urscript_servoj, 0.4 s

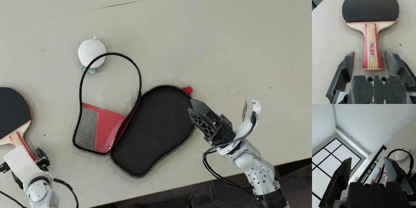R joints -5 -25 -1 -16 86 21 19, 321 -97 212, 75 57 34, 57 -29 -77, 61. L joints -13 28 16 8 -31 38 14, 350 335 18, 77 35 -53, 42 -91 1, 61. Camera 79 44 949, 34 -8 -94, -23 -97 0
servoj([-0.0959, -0.4289, -0.0226, -0.2864, 1.5077, 0.3737, 0.3319]) # right
rq_move(69) # right
servoj([-0.2306, 0.4832, 0.2751, 0.1344, -0.5398, 0.6719, 0.2401]) # left
rq_move(70) # left

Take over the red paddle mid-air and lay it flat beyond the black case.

rq_move(68) # right
servoj([-0.2247, 0.5081, 0.3448, -0.0851, -0.6335, 0.9042, 0.3310]) # left
rq_move(20) # left
